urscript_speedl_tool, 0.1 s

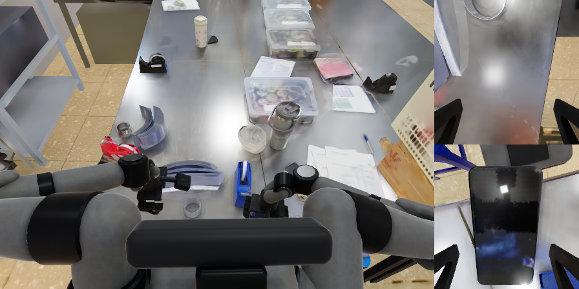R 165 795 351, -3 99 -17, -98 1 21, 89. L -170 703 382, 2 100 0, 2 0 -100, 89. Camera 851, 2 76 65, 100 -2 0

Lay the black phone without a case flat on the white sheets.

speedl(in_tool([-0.002, 0.000, 0.005, 0.00, 0.00, 0.00]), a=5) # right
rq_move(2) # right
speedl(in_tool([0.000, 0.000, 0.000, 0.00, 0.00, 0.00]), a=5) # left
rq_move(9) # left
